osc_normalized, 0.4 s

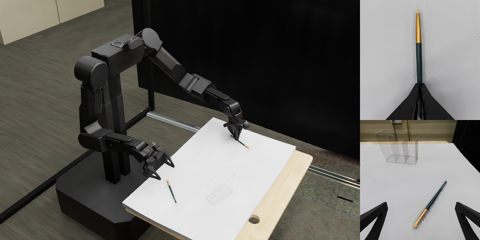R 560 -240 69, 93 -2 -36, -2 -100 0, 99. L 678 234 13, 29 -11 -95, -36 -93 0, 5. Base. Camera 1350 -1280 1243, -47 68 -56, 83 56 0

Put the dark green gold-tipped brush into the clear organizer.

[-0.020, 0.056, -0.020, 0.051, 0.106, 0.072, -0.85, 0.004, -0.006, 0.009, -0.018, -0.064, -0.039, 1.00, 0.000, 0.000, 0.000]
